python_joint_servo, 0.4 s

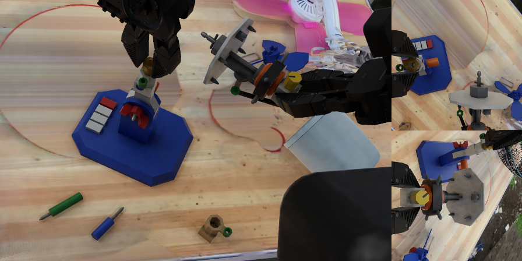R joints -17 -61 7 -133 -79 69 -4, 444 -171 180, 48 49 -73, 71 -70 0, 30. L joints 59 156 64 -82 139 69 22, 477 51 219, 12 -12 -99, -69 -73 1, 24. Camera 4 201 850, 48 -26 -84, -16 -96 21
right.servo_j([-0.305, -1.067, 0.123, -2.327, -1.377, 1.210, -0.069])
right.gripper.move(0.030)
left.servo_j([1.024, 2.731, 1.125, -1.424, 2.432, 1.200, 0.391])
left.gripper.move(0.024)

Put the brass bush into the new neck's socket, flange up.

right.gripper.move(0.018)
left.servo_j([1.032, 2.714, 1.117, -1.457, 2.448, 1.162, 0.423])
left.gripper.move(0.012)
